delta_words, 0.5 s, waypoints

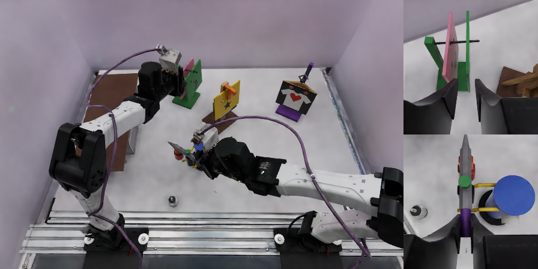R -25 670 335, -71 46 53, 59 -2 81, 13. L -90 622 639, 44 26 86, 90 -5 -44, 25. Camera 827, -2 84 54, 100 3 0

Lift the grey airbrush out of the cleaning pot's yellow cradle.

R right 2 up 17 tipaway 1 tipleft 2 close 13 L right 0 open 1
